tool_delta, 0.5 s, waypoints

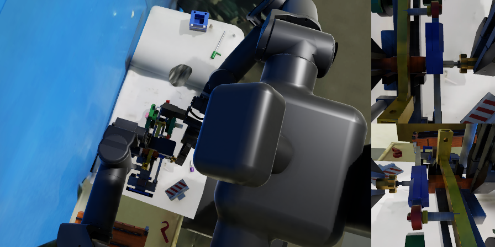R -17 1102 93, -39 58 -71, 17 81 57, 15. L -159 1098 128, -4 99 -10, -28 -11 -95, 15. Camera 1150, 0 98 19, 100 0 0

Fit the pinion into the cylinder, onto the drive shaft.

R509500501500500500485 L500500500500500500485
